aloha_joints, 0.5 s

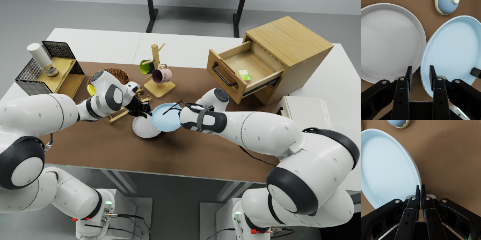R joints -3 -7 42 -143 46 155 23, 409 -25 116, 17 44 -88, -32 -82 -47, 4. L joints -29 -14 7 -146 -38 138 0, 434 163 135, 8 -48 -87, 13 -86 49, 30. Camera -143 -47 998, 54 3 -84, 7 -100 0
[-0.501, -0.241, 0.115, -2.544, -0.659, 2.414, 0.005, 0.34, -0.059, -0.121, 0.739, -2.491, 0.803, 2.698, 0.404, 0.05]

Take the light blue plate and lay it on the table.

[-0.434, -0.311, 0.133, -2.488, -0.534, 2.270, -0.072, 0.72, -0.057, -0.125, 0.748, -2.475, 0.816, 2.695, 0.412, 0.00]
